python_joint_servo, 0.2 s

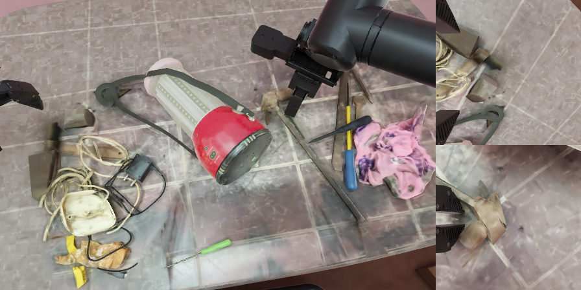R joints -88 -27 99 -72 -66 71 25, 533 -163 17, 2 4 -100, 83 -56 0, 16. L joints -64 81 -61 -96 162 38 62, 488 385 152, 28 -18 -94, 52 -80 31, 103. Camera 155 59 761, 38 -5 -92, -12 -99 0
right.servo_j([-1.531, -0.466, 1.730, -1.262, -1.145, 1.235, 0.429])
right.gripper.move(0.016)
left.servo_j([-1.120, 1.417, -1.073, -1.671, 2.827, 0.663, 1.090])
left.gripper.move(0.103)

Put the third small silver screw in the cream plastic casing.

right.servo_j([-1.522, -0.468, 1.735, -1.260, -1.142, 1.229, 0.426])
right.gripper.move(0.015)
left.gripper.move(0.104)
